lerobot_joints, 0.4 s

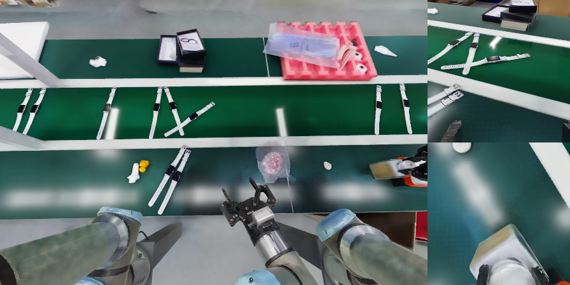R joints 37 -103 130 -117 -91 70, 315 -575 143, 0 0 -100, 85 -53 0, 40. L joints -10 -83 120 -86 -44 41, 264 3 158, 79 32 -53, 37 -93 0, 88. Camera 221 80 707, 32 -1 -95, -2 -100 0
{"right_j1.pos": 36.8, "right_j2.pos": -102.8, "right_j3.pos": 130.3, "right_j4.pos": -117.5, "right_j5.pos": -90.6, "right_j6.pos": 69.9, "right_grip.pos": 46, "left_j1.pos": -10.3, "left_j2.pos": -83.1, "left_j3.pos": 119.6, "left_j4.pos": -86.3, "left_j5.pos": -44.4, "left_j6.pos": 41.0, "left_grip.pos": 100}

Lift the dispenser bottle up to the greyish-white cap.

{"right_j1.pos": 35.6, "right_j2.pos": -99.0, "right_j3.pos": 132.4, "right_j4.pos": -123.3, "right_j5.pos": -90.6, "right_j6.pos": 68.7, "right_grip.pos": 0, "left_j1.pos": -10.3, "left_j2.pos": -83.1, "left_j3.pos": 119.6, "left_j4.pos": -86.3, "left_j5.pos": -44.4, "left_j6.pos": 41.0, "left_grip.pos": 100}
